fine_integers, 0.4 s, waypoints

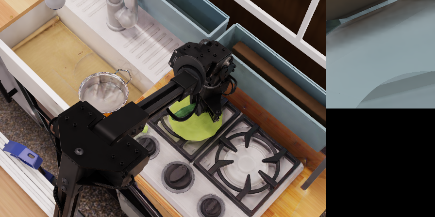R 351 50 61, -7 4 -100, -33 -94 -2, 17. Camera 39 -178 838, 30 31 -90, 72 -70 0
35146,4986,6085,-30630,5249,1170,1740

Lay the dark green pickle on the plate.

35004,4873,4609,-30607,5386,1452,0
